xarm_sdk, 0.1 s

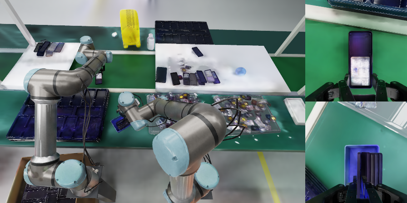R 370 120 84, 20 16 -97, -77 -58 -26, 13. L 785 374 36, -2 -3 -100, -20 98 -3, 52. Camera -161 -42 1039, 57 -2 -82, 1 -100 3
right.set_servo_cartesian([369.7, 119.9, 83.6, -165.0, 0.2, -52.7])
right.set_gripper_position(130)
left.set_servo_cartesian([784.8, 374.2, 36.3, -178.5, -1.7, -168.7])
left.set_gripper_position(504)

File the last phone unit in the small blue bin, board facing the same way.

right.set_servo_cartesian([374.2, 121.3, 111.3, -150.7, 0.5, -49.2])
right.set_gripper_position(253)
left.set_servo_cartesian([786.4, 374.2, 73.1, -171.7, -4.1, -178.2])
left.set_gripper_position(337)
